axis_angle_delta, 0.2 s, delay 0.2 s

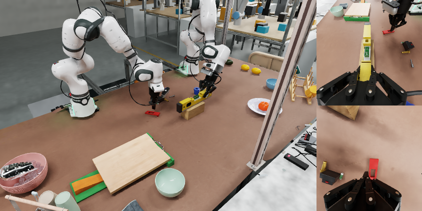R 286 -140 46, -8 -2 -100, 48 -88 -2, 0. L 460 153 118, 2 -56 -83, -100 -1 -2, 33. Camera 1270 -850 857, -67 51 -55, 61 79 -1

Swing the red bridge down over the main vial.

right position: 2.3 0.1 3.9; rotation: -0.46 0.61 -0.65 9.7; gripper: 0.0
left position: 0.0 0.0 0.0; gripper: 0.0
